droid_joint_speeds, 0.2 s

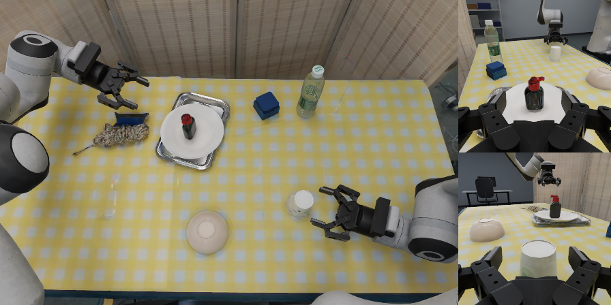R joints -46 29 -2 -148 66 96 137, 316 -270 87, 39 91 -13, 92 -39 -1, 85. L joints 27 58 -16 -67 -43 77 86, 630 221 174, -32 -90 -31, -94 33 0, 72. Camera 126 -22 898, 40 -1 -92, -3 -100 0

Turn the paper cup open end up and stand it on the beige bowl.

[0.05, 0.15, 0.06, 0.05, 0.12, 0.05, -0.10, 0.00, 0.00, 0.00, 0.00, 0.00, 0.00, 0.00, 0.00, 0.15]
